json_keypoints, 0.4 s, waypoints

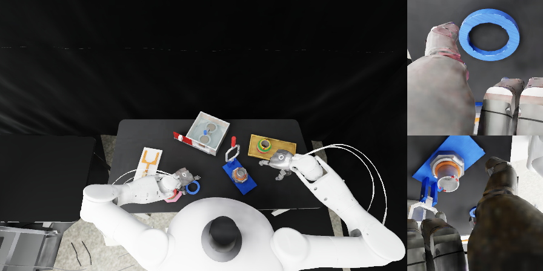R 345 -272 238, 0 0 -100, -74 -67 0, 83, tips -52 -54 197, -49 -150 196, -18 -80 94, 2 -80 88, 23 -81 82. L 320 136 51, -1 -3 -100, 79 -62 1, 84, tips -52 55 197, -52 153 196, -17 77 97, 3 78 91, 24 78 85. Camera 8 50 1295, 45 1 -90, 0 -100 -1
{"right": {"points": [344.9, -271.5, 357.5, 383.8, -237.2, 237.7, 307.0, -306.0, 237.4], "thumb": [-52.5, -54.3, 196.8], "index": [-48.8, -150.2, 196.3], "middle": [-18.3, -79.7, 94.0], "ring": [1.8, -80.4, 87.7], "little": [23.1, -80.9, 81.7]}, "left": {"points": [321.0, 139.9, 170.5, 360.5, 104.1, 51.1, 278.7, 168.0, 50.0], "thumb": [-52.2, 55.1, 196.9], "index": [-52.0, 152.9, 196.4], "middle": [-17.2, 77.3, 97.4], "ring": [2.6, 77.6, 91.5], "little": [24.0, 78.4, 84.9]}}

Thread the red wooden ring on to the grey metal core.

{"right": {"points": [344.8, -271.6, 357.5, 384.9, -236.2, 237.7, 305.8, -306.9, 237.3], "thumb": [-52.4, -54.6, 196.9], "index": [-48.6, -149.8, 196.4]}, "left": {"points": [282.0, 275.4, 216.2, 323.9, 242.4, 96.2, 240.2, 308.4, 96.1], "thumb": [-52.1, 55.3, 197.0], "index": [-51.9, 152.7, 196.5]}}
